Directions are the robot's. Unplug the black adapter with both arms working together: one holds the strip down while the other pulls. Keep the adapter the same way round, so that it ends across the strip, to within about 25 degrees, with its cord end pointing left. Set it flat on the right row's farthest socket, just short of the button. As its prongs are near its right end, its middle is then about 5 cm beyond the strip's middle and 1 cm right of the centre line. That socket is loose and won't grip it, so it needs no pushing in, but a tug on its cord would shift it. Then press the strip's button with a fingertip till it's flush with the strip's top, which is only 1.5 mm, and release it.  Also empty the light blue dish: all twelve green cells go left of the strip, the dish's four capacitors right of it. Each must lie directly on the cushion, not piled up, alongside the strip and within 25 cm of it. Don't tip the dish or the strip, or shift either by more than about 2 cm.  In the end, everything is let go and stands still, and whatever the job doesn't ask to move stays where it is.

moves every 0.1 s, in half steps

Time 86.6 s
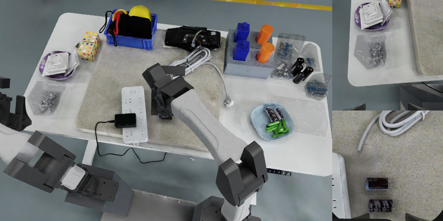C565 R506695339502591542600499496062 L388678324514582555598499478073

R586454519506484507500
R575474527506480507500
R565486538508478509500
R562490542510476508500
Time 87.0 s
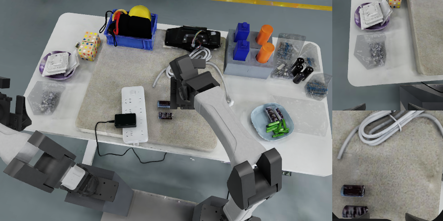C565 R521694344500590543600501500062 L388678324514582555598499478073

R559484547512476510500
R557480549515476511466
R555480550515476511466
R557484549515476511479
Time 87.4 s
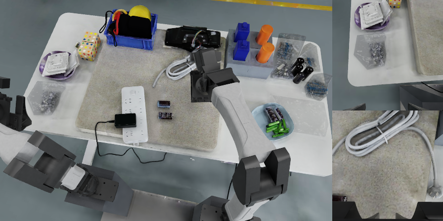C565 R532694351493589546600504506025 L388678324514582555598499478073

R557488549512474510500
R558492551512474510506
R556496554510474508500
R555494558512476508500
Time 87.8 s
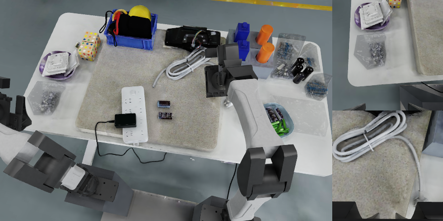C565 R543695357487587547599507513027 L388678324514582555598499478073

R555490560514476509500
R536484544514480507500
R532490536514482507500
R528494529511484506500
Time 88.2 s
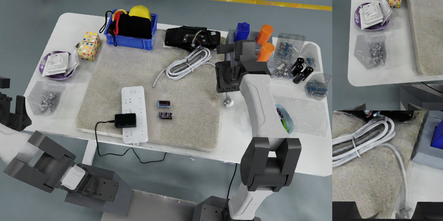C565 R551697363482586549598510519027 L388678324514582555598499478073

R530496528511486506500
R526496525509490504500
R525496521509492502500
R518494519509492502500
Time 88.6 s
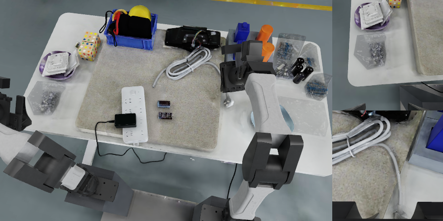C565 R555699364480585549597511522027 L388678324514582555598499478073

R516494517509494502500
R517498515507494503500
R517500513505496503500
R516504509505496503500
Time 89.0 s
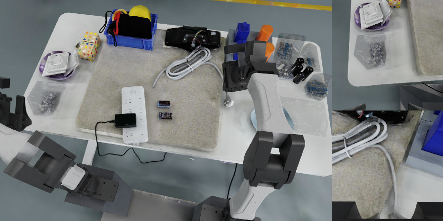C565 R558699365479584550597510523027 L388678324514582555598499478073

R516504509505496503500
R512502508505496503500
R507502505
R502504502
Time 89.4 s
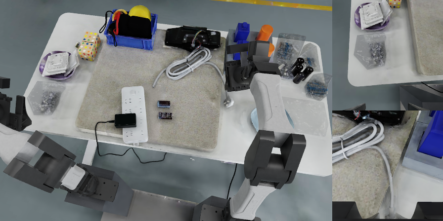C565 R559699366479583551597510524027 L388678324514582555598499478073

R502504502
R502504500
hold
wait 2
R506506501498500502494
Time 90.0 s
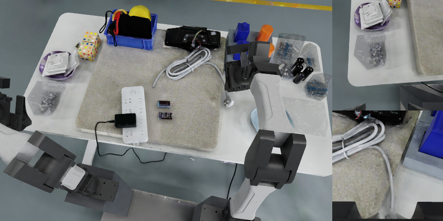C565 R559700366478583551596511525026 L388678324514582555598499478073

R510512500496502501494
R508524500494502501500
R506532501492500502500
R502536500490500502500
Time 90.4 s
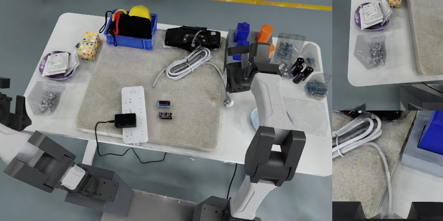C565 R560703366477584548596512524021 L388678324514582555598499478073

R502538500490500502500
R500536498490500502500
R500534498490500502500
R500534498490500502500
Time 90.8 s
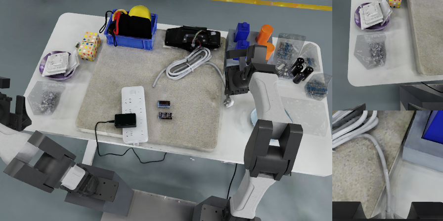C565 R560710366477587544596514523021 L388678324514582555598499478073

R500534498490500502500
R502528498492500502500
R500518498
R500508500
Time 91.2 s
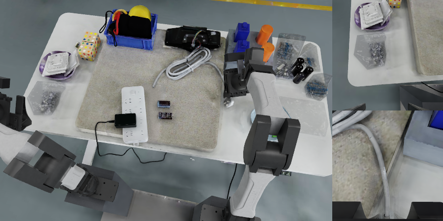C565 R560714365476589540596516522021 L388678324514582555598499478073

hold
R500500500500500500479
R500500500500500500479
R500500500498500500490
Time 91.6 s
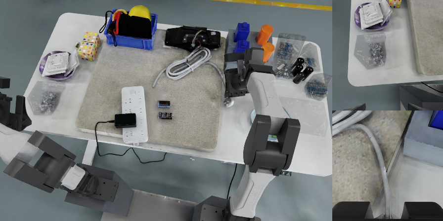C565 R560715365476588540596516522010 L388678324514582555598499478073

R500500500498500500491
R502500500498500500491
R502486502504500499491
R502472502508500498491
R500454502512500498491
R501438504518500496491
R497422505522500496491
R493410506524500495491
R485418505514512489491
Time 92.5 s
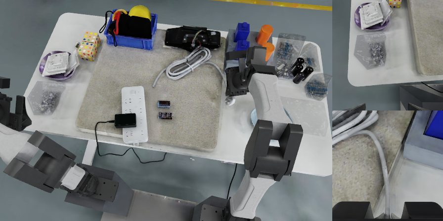C565 R560709365477587544596514523010 L388678324514582555598499478073

R478434503501524485491
R469450500488536482491
R467456497483542479491
R470470494479546478491
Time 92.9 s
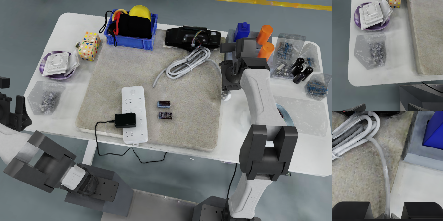C565 R555702367490589544599506511010 L388678324514582555598499478073

R476488483473548477491
R488496480478538484491
R490498480480536484491
R492494481483534485491
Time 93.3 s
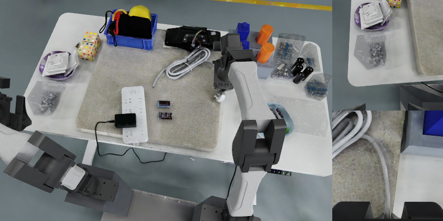C565 R551703365503594534600499494010 L388678324514582555598499478073

R494490491487528486491
R494496491492520489491
R500500488496514493491
R500500492499510494491
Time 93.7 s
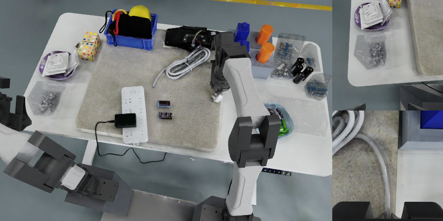C565 R550704365508595529599496487010 L388678324514582555598499478073

R501506494499506494491
R501508496501504494491
R502506498501504494491
R502502498501504496491
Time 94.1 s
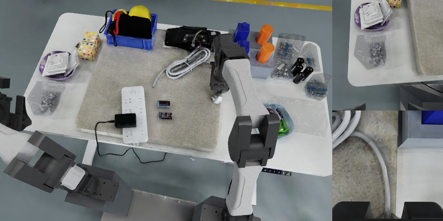C565 R550706364509595529599495486010 L388678324514582555598499478073

R502496498501504496491
R502496498501504496491
R502496498
R500496498
R500496498
R500496498
R500496498
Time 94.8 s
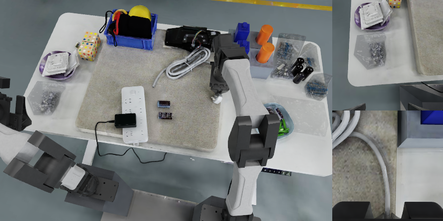C565 R550706364510595529599494485010 L388678324514582555598499478073

R500496498
R500496498
R500496498
R500498498
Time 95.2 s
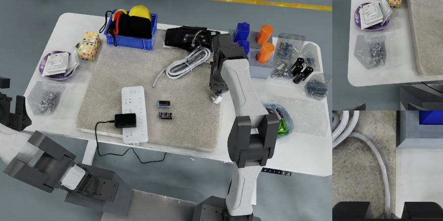C565 R550706364511595529599493484010 L388678324514582555598499478073

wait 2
R500498498
R500498498
R500496498
R500496498
R500498498
R500498498
R500498498
R500496498
R500498498
R500496498
hold
R500496498500500500514
R500494498
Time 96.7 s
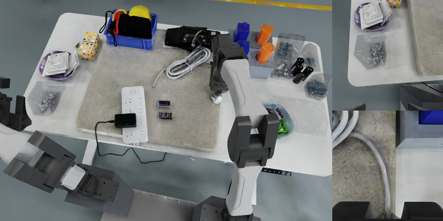C565 R550706364511595529598493484018 L388678324514582555598499478073

R500494498500500500510
R500492498500498500494
R500490498
R500492498
